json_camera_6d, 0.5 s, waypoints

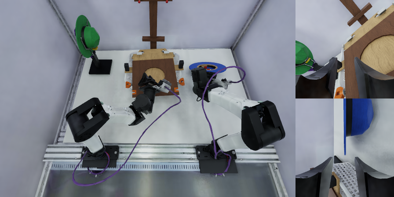R 311 -133 853, 53 -45 72, 8 87 48, 40. L 0 -115 762, 15 -94 31, 74 31 59, 32. Camera 842, -4 -47 -88
{"right": {"position": [0.311, -0.133, 0.853], "rotation": [0.844, 0.198, -0.498, 0.080, 0.873, 0.482], "gripper": 0.040}, "left": {"position": [0.000, -0.115, 0.762], "rotation": [0.650, -0.137, -0.748, 0.745, 0.312, 0.590], "gripper": 0.032}}

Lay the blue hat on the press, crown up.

{"right": {"position": [0.311, -0.133, 0.853], "rotation": [0.844, 0.199, -0.499, 0.080, 0.872, 0.483], "gripper": 0.040}, "left": {"position": [0.081, 0.003, 0.774], "rotation": [0.970, -0.036, -0.239, 0.229, 0.450, 0.863], "gripper": 0.032}}
